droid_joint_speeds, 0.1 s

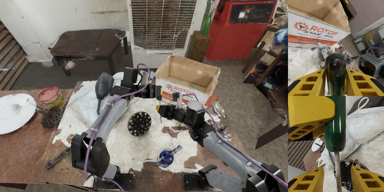R joints 24 64 37 16 -30 36, 297 -7 250, 58 80 -18, 54 -53 -65, 35. L joints -17 87 81 -31 45 -18, 355 1 300, 34 -84 -43, -52 -54 66, 24. Camera -106 60 840, 62 2 -78, 2 -100 -1

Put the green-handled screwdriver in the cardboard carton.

[0.00, 0.00, 0.01, -0.02, -0.01, 0.00, 0.68, 0.00, 0.00, 0.00, 0.00, 0.00, 0.00, 1.00]
